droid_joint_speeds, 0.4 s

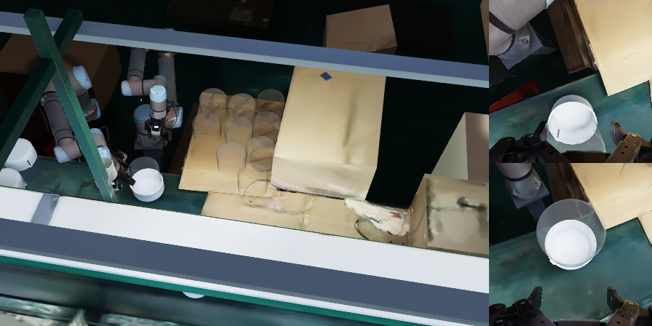R joints 115 -68 72 -85 -77 55, 474 201 264, -23 14 -96, 51 86 1, 87. L joints 93 -133 128 -96 -97 34, 245 340 275, 21 -12 -97, 52 86 0, 87. Camera 1832 776 2299, -58 0 -81, 1 100 0

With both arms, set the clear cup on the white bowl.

done
